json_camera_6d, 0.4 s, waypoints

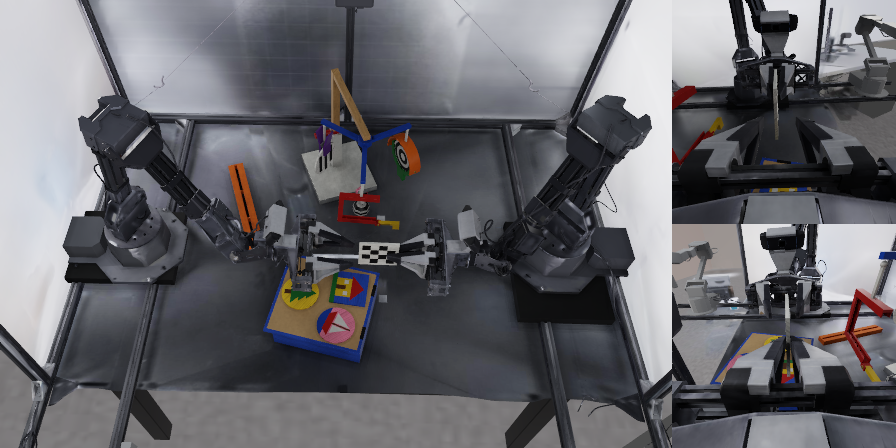R 110 58 1172, -100 -3 2, 4 -83 56, 4. L 22 58 1169, 100 6 1, -4 83 -55, 37. Camera 1206, 0 -57 -82
{"right": {"position": [0.110, 0.058, 1.172], "rotation": [-0.001, -0.562, -0.827, 0.040, -0.827, 0.562], "gripper": 0.004}, "left": {"position": [0.022, 0.058, 1.169], "rotation": [0.043, -0.552, -0.833, -0.043, 0.832, -0.554], "gripper": 0.037}}

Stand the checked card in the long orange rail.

{"right": {"position": [0.110, 0.058, 1.172], "rotation": [-0.001, -0.562, -0.827, 0.041, -0.826, 0.562], "gripper": 0.000}, "left": {"position": [0.047, 0.054, 1.168], "rotation": [0.062, -0.556, -0.829, -0.030, 0.829, -0.558], "gripper": 0.036}}
